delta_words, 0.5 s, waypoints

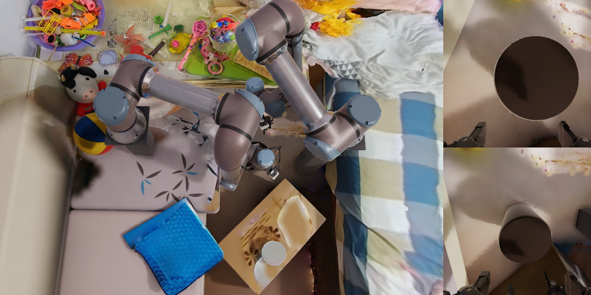R 158 1636 510, 7 91 -40, 99 -9 -5, 88. L 179 1758 372, -2 100 8, 94 -1 33, 87. Camera 2004, 0 97 26, 100 0 0

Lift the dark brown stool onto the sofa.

R left 3 down 143 away 23 tipaway 8 ccw 19 tipleft 12 L right 0 tipaway 0
